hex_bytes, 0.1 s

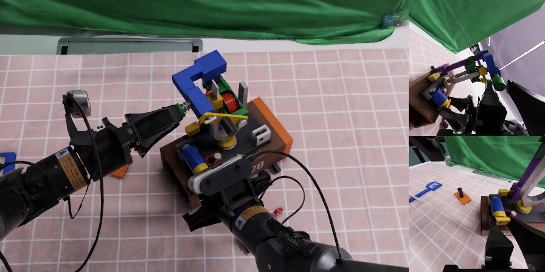R 2 769 361, -45 50 74, 85 0 52, 31. L -50 616 380, 85 -3 53, 18 -92 -34, 31. Camera 861, 0 87 49, 100 0 0

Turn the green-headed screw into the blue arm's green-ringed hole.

800800800800800800C10800800800800800800BF9
